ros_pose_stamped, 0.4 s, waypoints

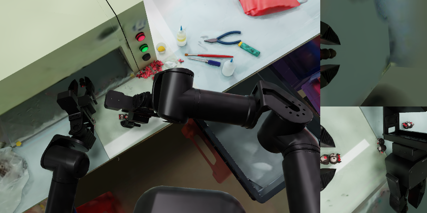R 368 205 20, 3 57 -82, 100 -6 0, 36. L 498 373 35, 91 24 -35, 26 -97 0, 36. Camera 147 -4 878, 29 10 -95, 1 -100 -10
right_pose: {position: {x: 0.3684, y: 0.2051, z: 0.0202}, orientation: {x: -0.696, y: -0.654, z: -0.215, w: 0.204}}
right_gripper: {position: 0.0358}
left_pose: {position: {x: 0.4977, y: 0.3735, z: 0.0345}, orientation: {x: -0.813, y: -0.109, z: -0.567, w: 0.074}}
left_gripper: {position: 0.0356}

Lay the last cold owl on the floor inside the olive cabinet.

right_pose: {position: {x: 0.4107, y: 0.1721, z: 0.0642}, orientation: {x: -0.682, y: -0.620, z: -0.366, w: 0.129}}
right_gripper: {position: 0.0424}
left_pose: {position: {x: 0.4309, y: 0.3557, z: 0.0509}, orientation: {x: -0.813, y: -0.109, z: -0.566, w: 0.076}}
left_gripper: {position: 0.0375}
